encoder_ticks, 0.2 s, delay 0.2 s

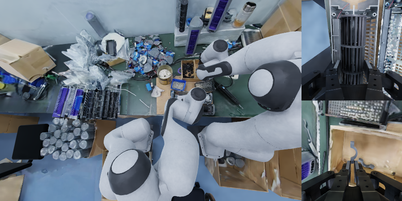R joints -19 17 22 -140 -23 171 60, 541 -194 86, 27 6 -96, -95 -13 -27, 6. L joints 27 -31 -96 -151 -55 140 -153, 196 -92 86, -1 0 -100, 100 -7 -1, 39. Camera 47 31 939, 22 18 -96, 4 -98 -17
1830,2239,2299,449,1790,3994,2731,6,2357,1692,957,329,1422,3641,307,39

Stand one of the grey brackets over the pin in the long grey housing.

1773,2156,2366,402,1866,3966,2662,0,2372,1657,939,337,1385,3628,332,0
